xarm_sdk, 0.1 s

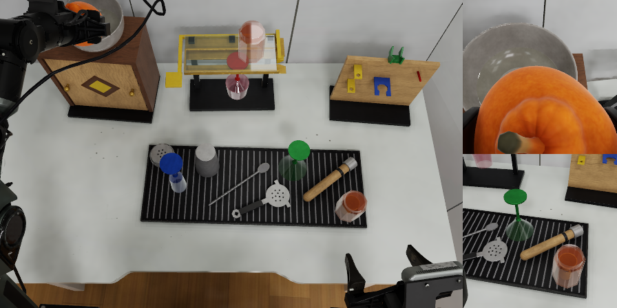R 116 -289 276, 86 11 -49, 13 -99 0, 100. L 529 244 378, 73 -11 -68, -12 -99 2, 74. Camera -2 -38 1001, 39 0 -92, 0 -100 0
right.set_servo_cartesian([115.6, -289.4, 275.6, 179.7, -60.4, 7.9])
right.set_gripper_position(850)
left.set_servo_cartesian([529.4, 244.3, 377.7, 177.9, -47.2, -5.5])
left.set_gripper_position(629)

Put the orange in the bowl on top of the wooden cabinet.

left.set_servo_cartesian([557.9, 262.2, 365.5, 180.0, -46.0, -4.4])
left.set_gripper_position(540)
